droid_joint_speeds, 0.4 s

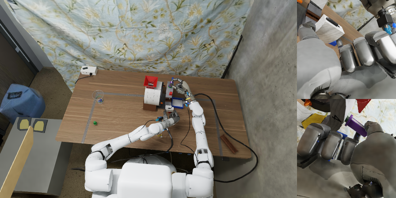R joints -33 -19 -11 -66 15 15 21, 720 -126 274, 20 98 0, -98 20 8, 15, tips -32 -159 231, -31 -184 232, -9 -152 134, 12 -153 130, 32 -157 124. L joints 26 22 65 -105 153 -31 -3, 572 -137 123, 100 5 -7, 4 -99 -10, 60, tips -61 135 229, -60 207 230, -23 155 127, -2 156 126, 18 164 119. Camera -106 5 1329, 54 2 -84, 6 -100 1

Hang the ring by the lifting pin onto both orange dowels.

[0.00, 0.00, 0.00, 0.00, 0.00, 0.00, 0.00, 1.00, 0.000, 0.000, 0.000, 0.000, 0.000, 0.000, 0.000, 0.000, 0.000, 0.000, 0.000, 0.000, 0.000, 0.000, 0.000, -0.01, 0.00, -0.01, 0.01, -0.01, 0.01, 0.01, 0.33, 0.000, 0.000, 0.000, 0.000, 0.000, 0.000, 0.000, 0.000, 0.000, 0.000, 0.000, 0.000, 0.000, 0.000, 0.000]
